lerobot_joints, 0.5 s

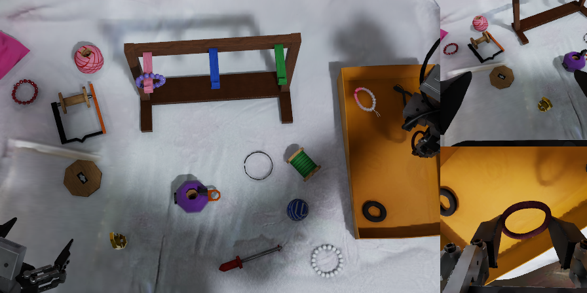R joints 32 50 -107 67 64 -32 -36, 548 -329 116, 5 6 -100, 84 -53 1, 45. L joints 120 -68 -70 -138 -26 27 28, 304 332 278, 80 -21 -57, -29 -96 -4, 98. Camera 146 40 1229, 32 2 -95, 7 -100 0
{"right_j1.pos": 32.4, "right_j2.pos": 49.9, "right_j3.pos": -106.8, "right_j4.pos": 67.5, "right_j5.pos": 63.6, "right_j6.pos": -32.0, "right_j7.pos": -35.9, "right_grip.pos": 46, "left_j1.pos": 120.2, "left_j2.pos": -67.7, "left_j3.pos": -70.5, "left_j4.pos": -137.5, "left_j5.pos": -26.0, "left_j6.pos": 27.1, "left_j7.pos": 28.4, "left_grip.pos": 100}

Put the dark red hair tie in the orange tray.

{"right_j1.pos": 20.3, "right_j2.pos": 60.3, "right_j3.pos": -108.1, "right_j4.pos": 47.9, "right_j5.pos": 62.4, "right_j6.pos": -26.0, "right_j7.pos": -41.7, "right_grip.pos": 0, "left_j1.pos": 120.2, "left_j2.pos": -67.7, "left_j3.pos": -70.5, "left_j4.pos": -137.5, "left_j5.pos": -26.0, "left_j6.pos": 27.1, "left_j7.pos": 28.4, "left_grip.pos": 100}
